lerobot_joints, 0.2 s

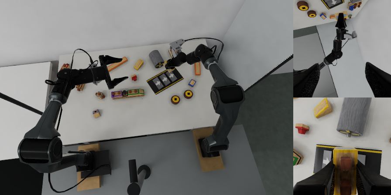R joints -1 116 -87 34 57 -47, 452 -168 107, 20 43 -88, 51 -81 -29, 31. L joints -10 85 -66 -76 61 -67, 333 77 308, 31 -90 -32, 94 23 27, 81. Camera -46 -5 908, 37 -2 -93, -9 -100 -2
{"right_j1.pos": -1.2, "right_j2.pos": 115.9, "right_j3.pos": -86.9, "right_j4.pos": 34.4, "right_j5.pos": 56.9, "right_j6.pos": -46.6, "right_grip.pos": 33, "left_j1.pos": -10.1, "left_j2.pos": 84.6, "left_j3.pos": -66.5, "left_j4.pos": -76.2, "left_j5.pos": 61.4, "left_j6.pos": -66.8, "left_grip.pos": 86}

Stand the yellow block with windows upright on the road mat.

{"right_j1.pos": -3.6, "right_j2.pos": 118.1, "right_j3.pos": -88.3, "right_j4.pos": 27.0, "right_j5.pos": 54.5, "right_j6.pos": -47.5, "right_grip.pos": 0, "left_j1.pos": -10.1, "left_j2.pos": 84.6, "left_j3.pos": -66.5, "left_j4.pos": -76.2, "left_j5.pos": 61.4, "left_j6.pos": -66.8, "left_grip.pos": 86}
